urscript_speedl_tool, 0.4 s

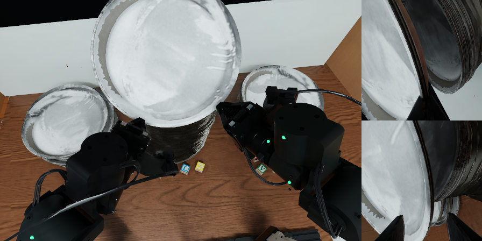R 82 402 228, -48 41 77, 47 87 -16, 37. L -97 423 216, 18 41 89, -43 85 -31, 4. Camera 912, -2 89 46, 100 2 0

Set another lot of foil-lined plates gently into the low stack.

speedl(in_tool([-0.003, -0.008, 0.049, 0.00, 0.00, 0.00]), a=5) # right
rq_move(150) # right
speedl(in_tool([0.000, 0.000, 0.000, 0.00, 0.00, 0.00]), a=5) # left
rq_move(254) # left
